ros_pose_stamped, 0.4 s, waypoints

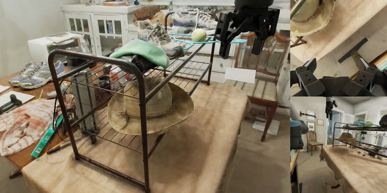R 331 7 396, 2 0 -100, -66 -75 -1, 85. Camera 279 522 553, 47 -73 -50, -85 -52 -3
pose: {position: {x: 0.3311, y: 0.0075, z: 0.3959}, orientation: {x: -0.935, y: 0.354, z: -0.011, w: 0.003}}
gripper: {position: 0.0849}

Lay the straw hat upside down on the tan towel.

pose: {position: {x: 0.3544, y: 0.0020, z: 0.3414}, orientation: {x: -0.928, y: 0.362, z: 0.018, w: 0.090}}
